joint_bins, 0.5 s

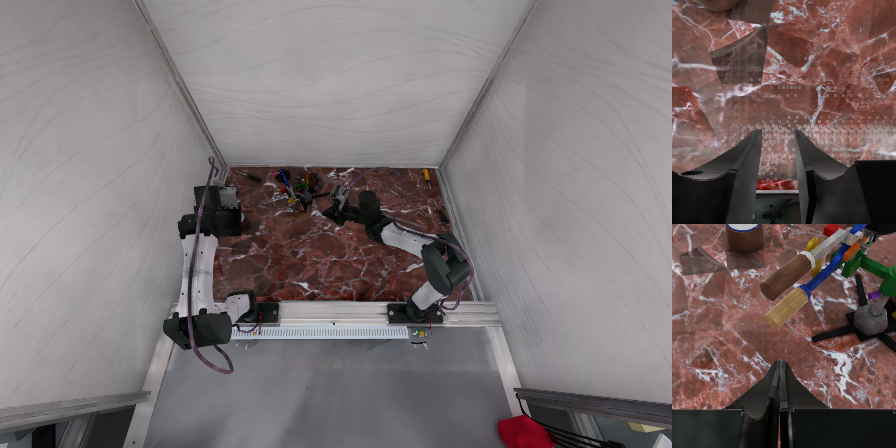R joints 35 92 52 27 -32 -9, 328 36 197, 36 92 -18, 93 -36 4, 0. L joints 8 61 69 -63 5 7, 235 335 229, 57 1 -82, 1 -100 0, 21. Camera -178 4 964, 51 -1 -86, 0 -100 1

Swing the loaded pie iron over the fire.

112 200 194 118 57 115 0 128 128 128 128 128 128 59
